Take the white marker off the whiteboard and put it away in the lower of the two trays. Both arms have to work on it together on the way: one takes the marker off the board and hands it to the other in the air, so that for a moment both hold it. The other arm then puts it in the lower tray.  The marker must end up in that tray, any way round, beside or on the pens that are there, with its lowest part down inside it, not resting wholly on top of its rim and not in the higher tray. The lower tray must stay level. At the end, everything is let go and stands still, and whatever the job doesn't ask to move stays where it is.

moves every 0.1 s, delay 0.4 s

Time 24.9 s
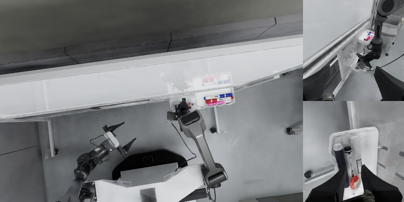C586 R549924268503588547498453588028 L479831237575538554559499419079

R501477490500500500510
R502489494
R502496496
R502499496
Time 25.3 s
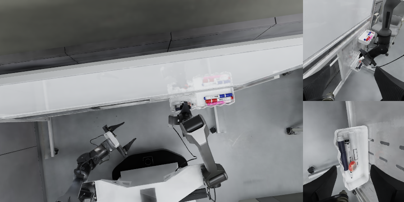C586 R549910263501588547497453588064 L479831237575538554559499419079

R503499496
R503499496
R502499497
R501500498
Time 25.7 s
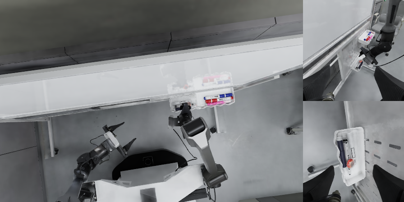C586 R549906262501588548497452588070 L479831237575538554559499419079

hold
hold
hold
hold
hold
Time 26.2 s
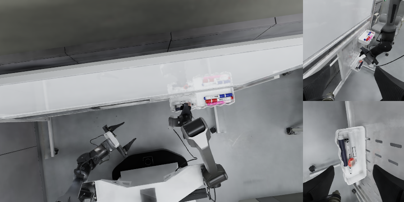C586 R549906261501588547498453588070 L479831237575538554559499419079

hold
hold
hold
hold
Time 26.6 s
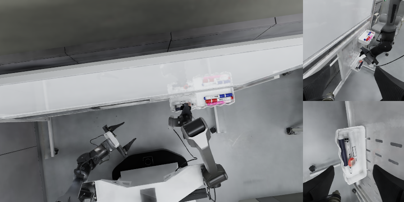C586 R550906261501588547498453588070 L479831237575538554559499419079

hold
hold
hold
hold
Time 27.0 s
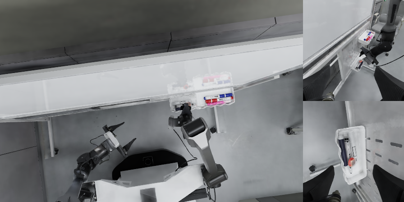C586 R550906261501588547498453588070 L479831237575538554559499419079

hold
hold
hold
hold
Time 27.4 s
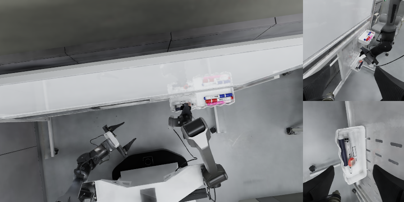C586 R550906261501588547498453588070 L479831237575538554559499419079

done
